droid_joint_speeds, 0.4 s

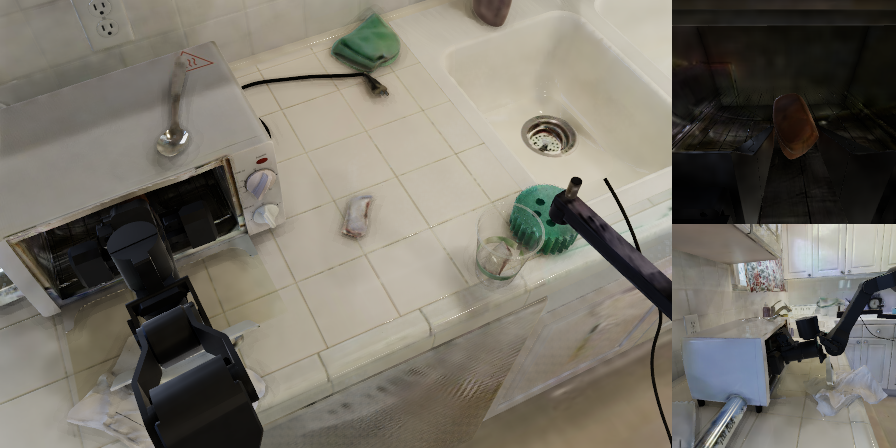R joints 11 128 66 50 5 1, 578 95 85, 97 10 -22, 10 -99 1, 37. Camera -8 -22 808, 54 -16 -82, -32 -95 -2

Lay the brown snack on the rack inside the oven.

[-0.01, 0.01, 0.01, -0.01, -0.03, 0.00, 0.36]
